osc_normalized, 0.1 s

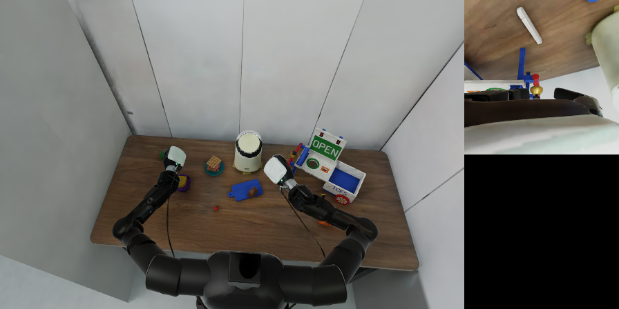R 508 -147 153, 60 -34 -72, 50 87 1, 32, tips -42 128 170, -41 186 164, -32 123 100, -54 126 97, -74 129 93. L 538 363 58, 16 48 -86, 96 -29 2, 53, tips 12 116 182, 14 192 175, 16 127 110, 35 129 106, 53 131 102. Camera -137 25 1165, 57 4 -82, 6 -100 0

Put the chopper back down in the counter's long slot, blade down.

[0.000, 0.000, 0.000, 0.000, 0.000, 0.000, 0.18, 0.000, 0.000, 0.000, 0.000, 0.000, 0.000, 0.000, 0.000, 0.000, 0.000, 0.000, 0.000, 0.000, 0.000, 0.000, 0.002, 0.001, 0.004, 0.000, 0.000, 0.000, -0.29, 0.000, 0.000, 0.000, 0.000, 0.000, 0.000, 0.000, 0.000, 0.000, 0.000, 0.000, 0.000, 0.000, 0.000, 0.000]
